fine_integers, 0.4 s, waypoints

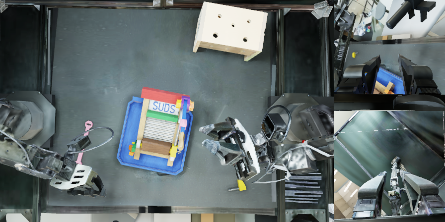R -32 -93 359, 30 82 49, 73 13 -67, 27. L -202 173 189, -52 -58 -63, -18 79 -58, 32. Camera -4 -1 859, 5 -2 -100, 1 -100 2
-3175,-9280,35882,-10874,-1884,-9518,2747,-20192,17315,18855,-106,-24087,8571,3207

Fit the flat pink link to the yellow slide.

-5835,-7847,33411,-11600,-4289,-12854,2616,-18715,24014,12224,-2674,-27041,4605,3145
